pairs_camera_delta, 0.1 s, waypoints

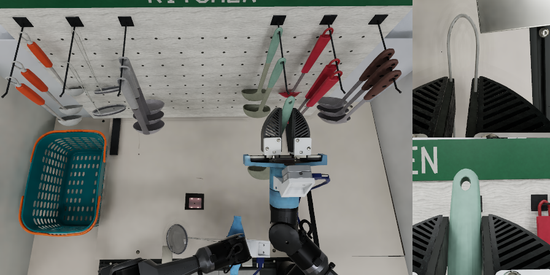R 159 -47 537, -1 -100 -9, 100 -1 2, 20. L 96 349 891, 9 30 95, -11 95 -29, 10. Camera 1021, 1 -32 -95

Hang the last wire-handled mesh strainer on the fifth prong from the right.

R: position x=+1 y=-1 z=+0 rotation rx=+0.2 ry=+0.0 rz=+0.0 grip=-19 | L: position x=-21 y=-28 z=-21 rotation rx=+3.6 ry=+1.1 rz=-6.3 grip=-10
